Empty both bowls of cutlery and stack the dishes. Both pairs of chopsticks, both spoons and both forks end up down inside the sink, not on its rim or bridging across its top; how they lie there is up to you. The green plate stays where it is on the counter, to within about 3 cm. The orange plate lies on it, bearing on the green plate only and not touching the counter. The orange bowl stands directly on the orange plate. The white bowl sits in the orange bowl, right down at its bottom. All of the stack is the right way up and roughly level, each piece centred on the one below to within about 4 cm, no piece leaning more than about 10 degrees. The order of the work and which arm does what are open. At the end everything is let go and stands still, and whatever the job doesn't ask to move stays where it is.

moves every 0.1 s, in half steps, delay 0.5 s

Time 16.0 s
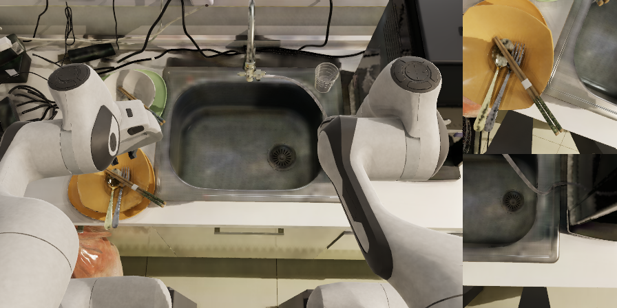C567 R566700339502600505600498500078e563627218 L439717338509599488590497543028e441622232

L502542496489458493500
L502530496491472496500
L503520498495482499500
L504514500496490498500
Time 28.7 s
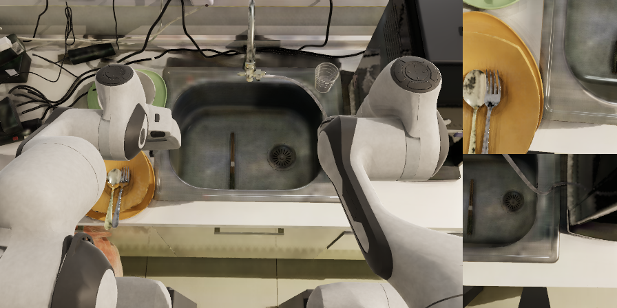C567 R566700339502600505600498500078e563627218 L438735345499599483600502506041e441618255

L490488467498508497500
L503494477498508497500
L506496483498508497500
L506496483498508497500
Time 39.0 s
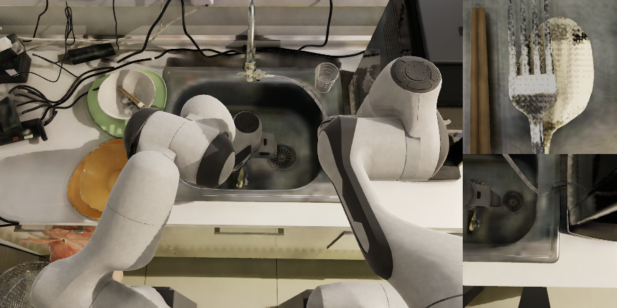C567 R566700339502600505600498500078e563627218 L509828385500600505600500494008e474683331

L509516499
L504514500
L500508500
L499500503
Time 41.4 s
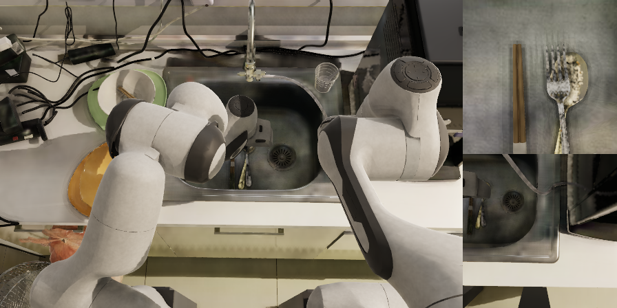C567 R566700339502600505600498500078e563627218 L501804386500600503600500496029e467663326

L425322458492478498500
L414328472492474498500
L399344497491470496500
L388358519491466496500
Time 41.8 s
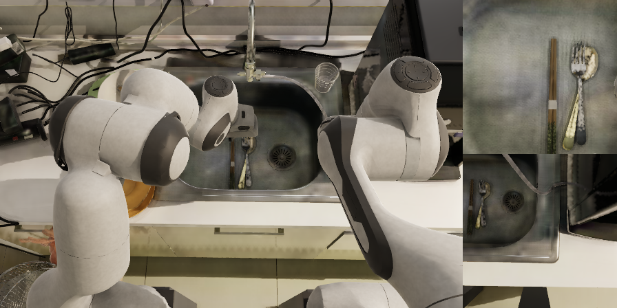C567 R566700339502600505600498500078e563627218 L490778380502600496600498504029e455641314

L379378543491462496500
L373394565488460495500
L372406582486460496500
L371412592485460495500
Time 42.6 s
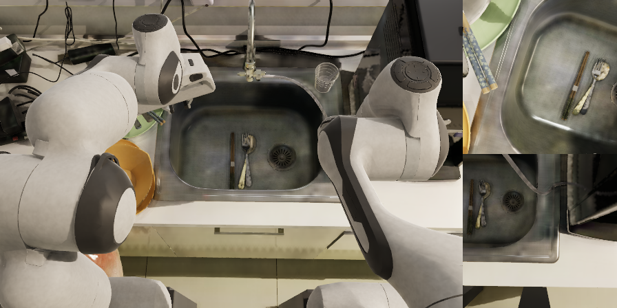C567 R566700339502600505600498500078e563627218 L460732383509599486593497536029e442623287

L402452594486462499500
L424468579487468501500
L456492556489476502500
L478506538492484502500
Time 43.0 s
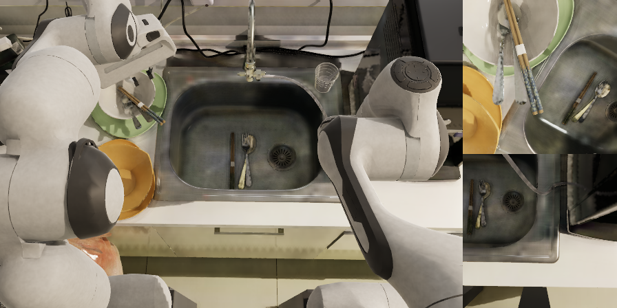C567 R566700339502600505600498500078e563627218 L440716394516597482585496553029e437624291

L491512524495488503500
L493512516496490505500
L494510513496490505500
L493508511496490505500
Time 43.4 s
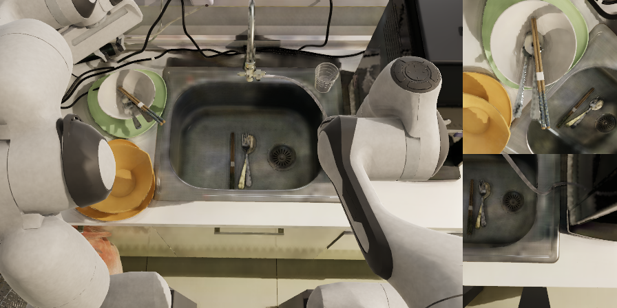C567 R566700339502600505600498500078e563627218 L427707404521596479577497564029e433628299

L493508511498492504500
L493508509498496504500
L494506506
L494504501
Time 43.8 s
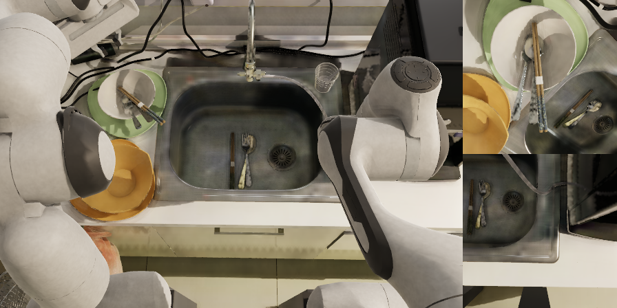C567 R566700339502600505600498500078e563627218 L427708406521595479576498565029e432630302

L495500499
L496498498
L496498498
L498498497
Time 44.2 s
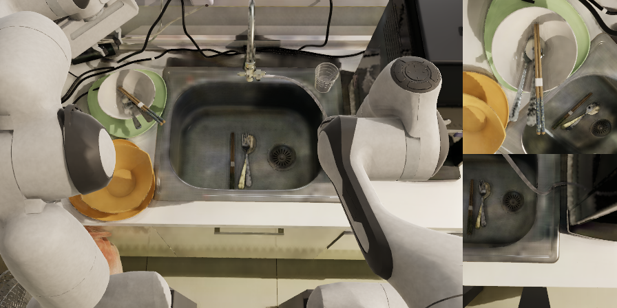C567 R566700339502600505600498500078e563627218 L427709407522595478574499568029e432631303

L498498497
L498498497
hold
hold
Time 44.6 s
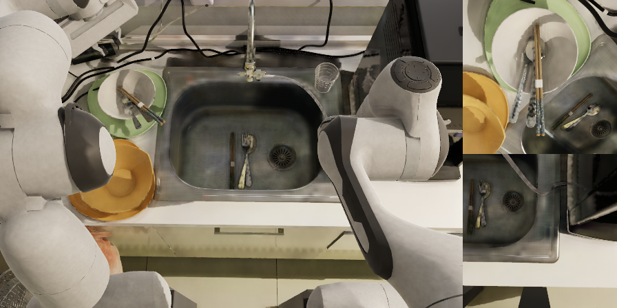C567 R566700339502600505600498500078e563627218 L426709408521595478573499568029e432631304

hold
hold
L497526499
L495556503503498501500
L492600507
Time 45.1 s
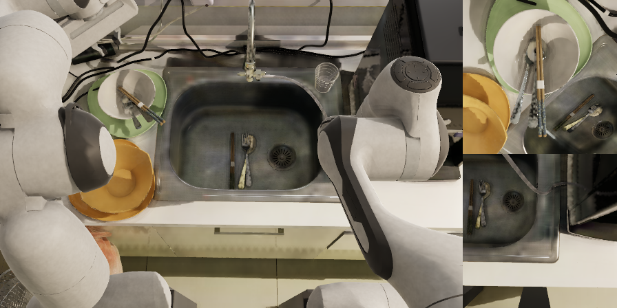C567 R566700339502600505600498500078e563627218 L426709408520595478574500567029e432631304

L490638511503496501500
L488662512
L486670513
L487668514501498497500
L487660514
L487652514
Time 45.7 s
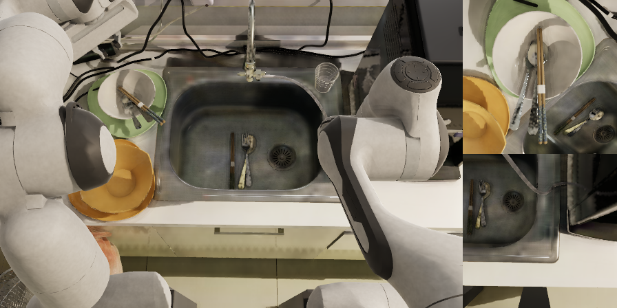C567 R566700339502600505600498500078e563627218 L425717408520596479573500569029e432633306

L489646513505500497500
L498620508505500497500
L504598502504500495500
L511570498504500495500
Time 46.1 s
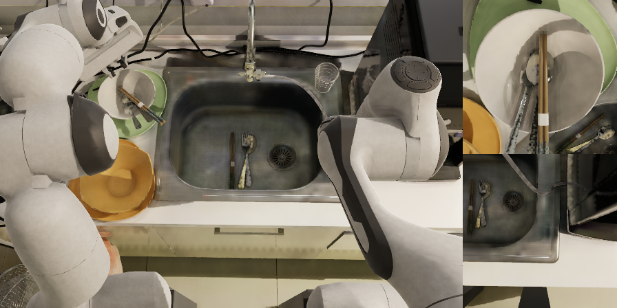C567 R566700339502600505600498500078e563627218 L423741410519595477571502570029e430640314

L512554497506500494500
L512542497506500494500
L511538496506500494500
L510534494506500494500
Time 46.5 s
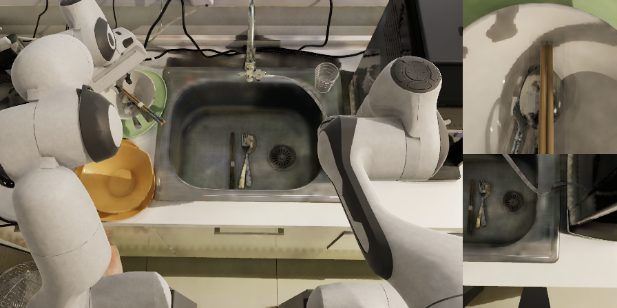C567 R566700339502600505600498500078e563627218 L422761410519596477571503571029e429647321

L509534492506500494500
L509528495505500493500
L507522496505500493500
L506516499505500493500
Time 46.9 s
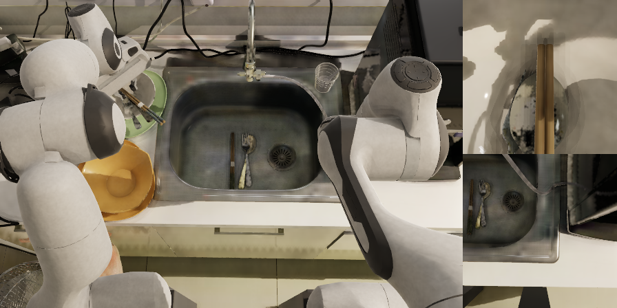C567 R566700339502600505600498500078e563627218 L423767410518596477571503570029e429650324

L504512500505498493500
L504512500505498493500
L504512500505498493500
L504512500505498493500
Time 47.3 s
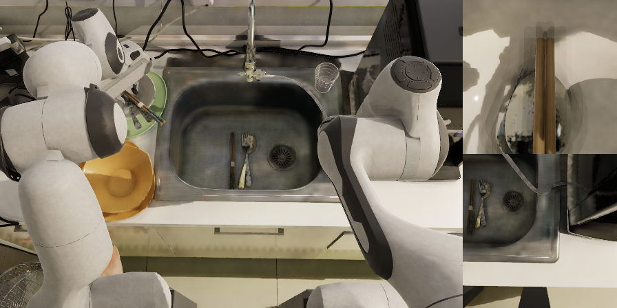C567 R566700339502600505600498500078e563627218 L424770409518596477571504570029e429651324

L503510498504500495500
L501506497
hold
hold
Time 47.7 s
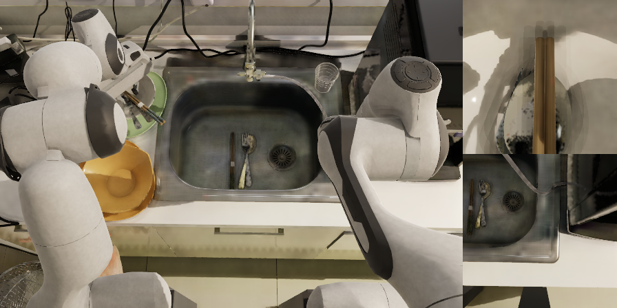C567 R566700339502600505600498500078e563627218 L424770409519596478571502570029e429651324

hold
hold
L503496501
L503496501
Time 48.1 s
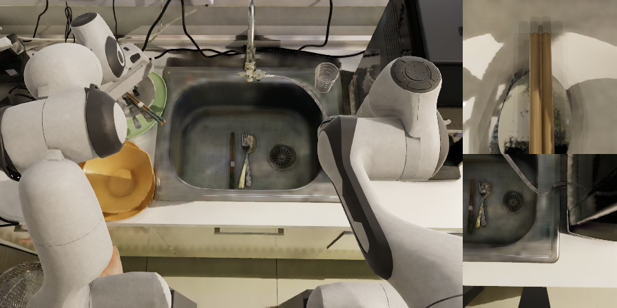C567 R566700339502600505600498500078e563627218 L424772409520596479571500570029e429651324

hold
hold
hold
hold
L500496500500500500495
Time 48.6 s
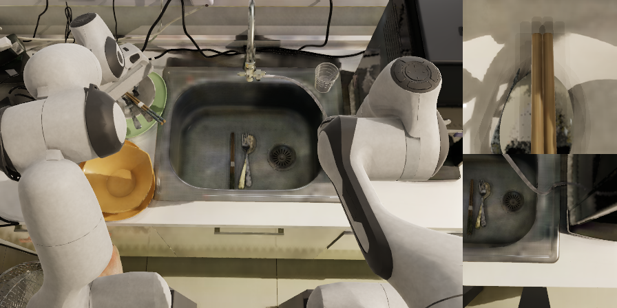C567 R566700339502600505600498500078e563627218 L424772409521596480571500570029e429651324

L499496498500500500495
L499498498500500500495
L499500498498500501495
L498500497498500501495
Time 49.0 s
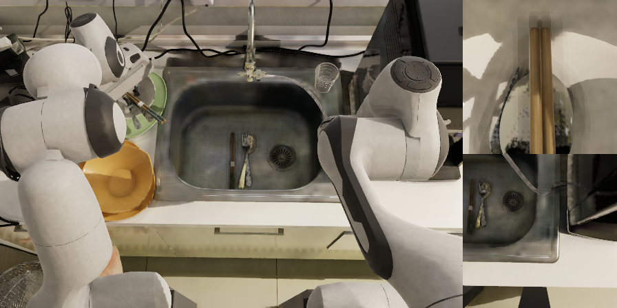C567 R566700339502600505600498500078e563627218 L424772409521596480571499570029e429651324

L498500497498500501495
L498500497498500501495
L498500497498500501495
L498500497498500501508
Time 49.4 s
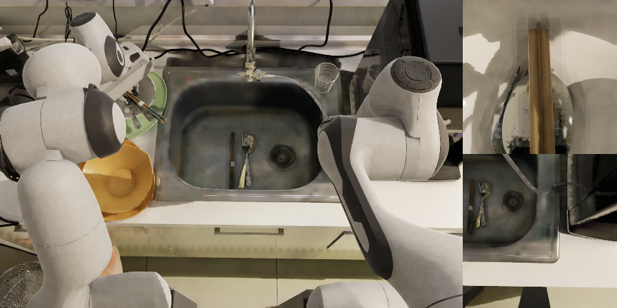C567 R566700339502600505600498500078e563627218 L424771409521596480571499570015e429651324

hold
hold
hold
hold
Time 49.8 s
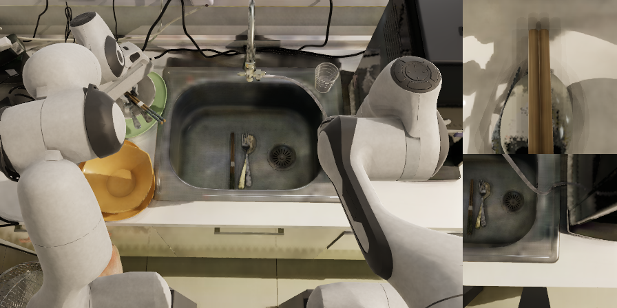C567 R566700339502600505600498500078e563627218 L424771409521596480571499570013e429651324

hold
L506484503
L512468509
L516432507508500509500
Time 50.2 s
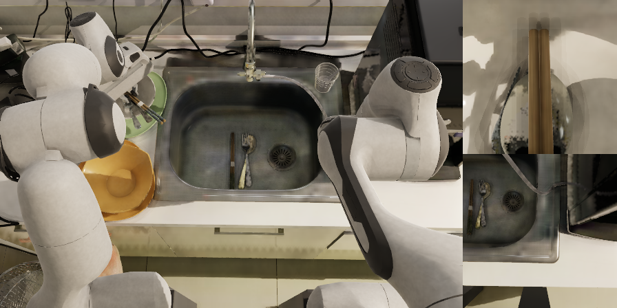C567 R566700339502600505600498500078e563627218 L424771409521596480571499570013e429651324

L522398506518498519500
L546382480530498531500
L567378449539498542500
L605412411529500534500
L634448385517500520500
L647482375508500509500
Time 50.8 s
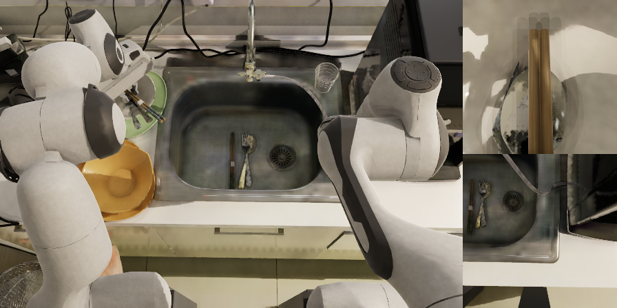C567 R566700339502600505600498500078e563627218 L426765411520596482571498570013e431647321

L645502383504500507500
L644510393502500503500
L645512399
L644530413
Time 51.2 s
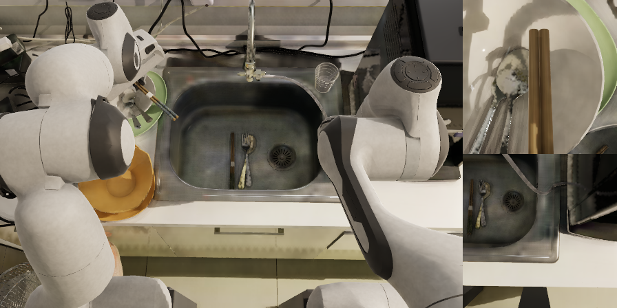C567 R566700339502600505600498500078e563627218 L440751404505600496571499570013e438635309

L642550426503498501500
L622590454
L604626483
L581662515
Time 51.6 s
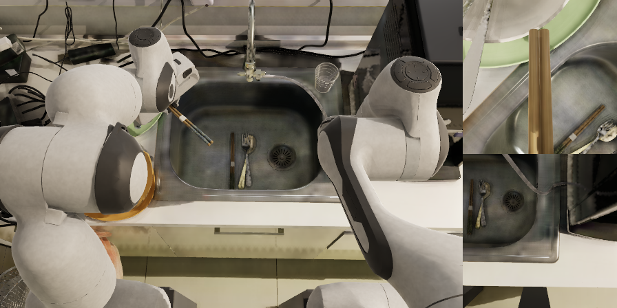C567 R566700339502600505600498500078e563627218 L463753386505600494572500569013e446628299

L568688537
L563702551
L560706560501500502500
L555708558
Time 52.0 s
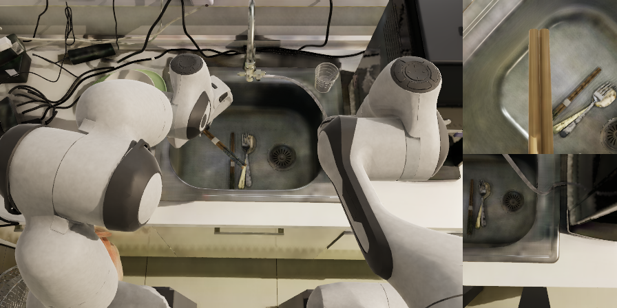C567 R566700339502600505600498500078e563627218 L483761374505600495572500569013e452630301

L548706555
L538694549
L532682544505500501500
L523644540505498501500
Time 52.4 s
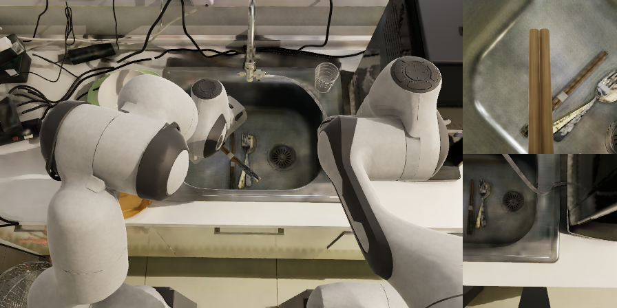C567 R566700339502600505600498500078e563627218 L491786375506600494572500570013e459644315

L518610536507500500500
L515566533508500502500
L513534530508500502500
L512514528506500503500
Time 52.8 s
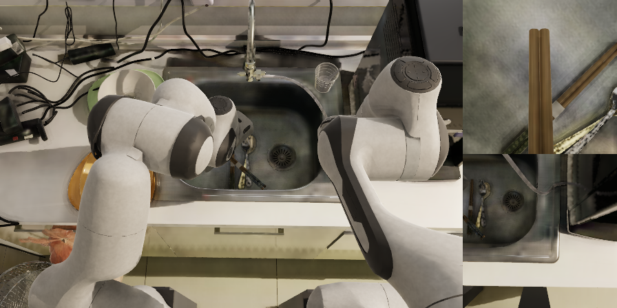C567 R566700339502600505600498500078e563627218 L495814378506600492572501569013e465665328

L510506524506500503500
L509508520506500503500
L507508517
L507510512
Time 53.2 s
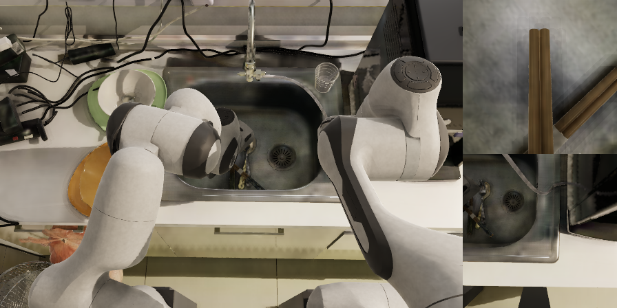C567 R566700339502600505600498500078e563627218 L496826379506600492571501570013e468678333

L505510509
L503510505
L499508503
L498506501
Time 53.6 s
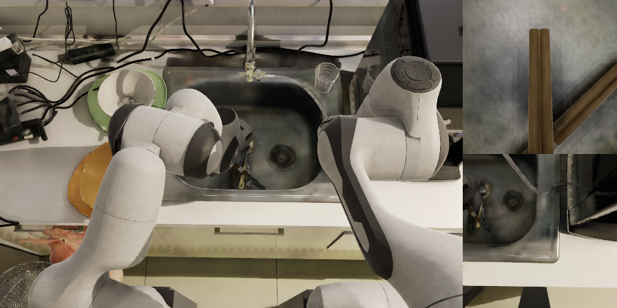C567 R566700339502600505600498500078e563627218 L497826381506600494572500570013e468679333

hold
hold
L500496500
L500496500
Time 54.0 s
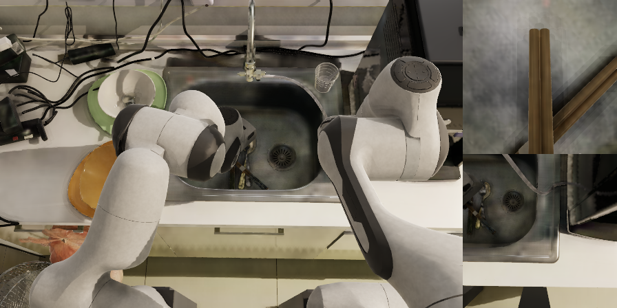C567 R566700339502600505600498500078e563627218 L498827382505600495572500570013e470680333

L500496500
L500496500
L500496500
L499496498
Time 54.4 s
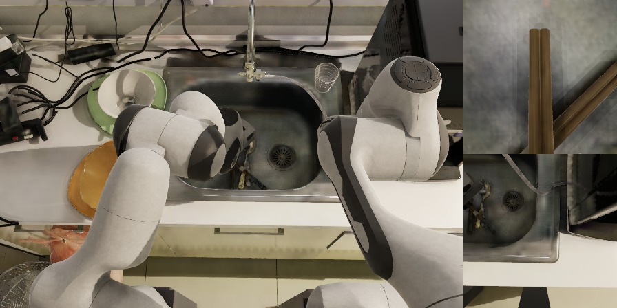C567 R566700339502600505600498500078e563627218 L498828382505600496572500570013e470681333

L499496498
L499470498499500498528
L499446498499500498528
L494398494501500502517
L490360483500502504500
L479324468502502508500
L469302455502502511500
L459296445501502509500
L453296435497502506500
